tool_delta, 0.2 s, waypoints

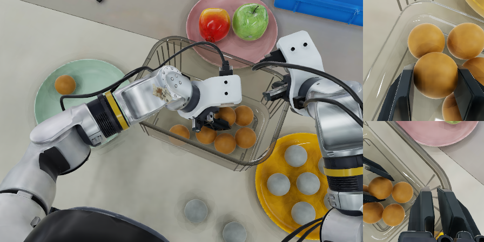R 165 577 290, -23 81 54, 92 1 38, 7. L 89 661 268, 68 73 -1, 0 -1 -100, 33. Camera 695, 0 93 37, 100 0 0

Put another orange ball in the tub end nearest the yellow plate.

R500500500500500500493 L500501511501499500490
